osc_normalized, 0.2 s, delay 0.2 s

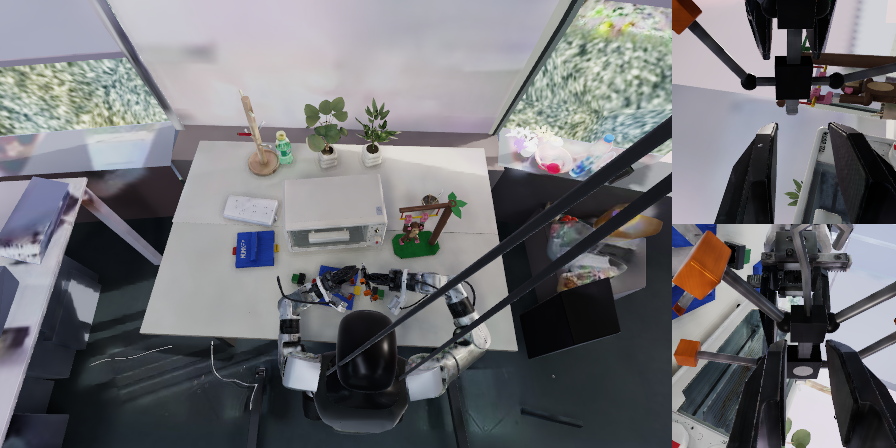R 262 -18 185, 14 94 -30, -19 32 93, 19. L 288 21 169, 44 -82 35, 18 -31 -94, 25. Camera -84 47 1137, 47 3 -88, 5 -100 -1

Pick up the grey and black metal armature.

[0.000, 0.000, 0.000, 0.000, 0.000, 0.000, 1.00, 0.013, -0.056, 0.046, -0.011, 0.001, -0.010, 0.36]
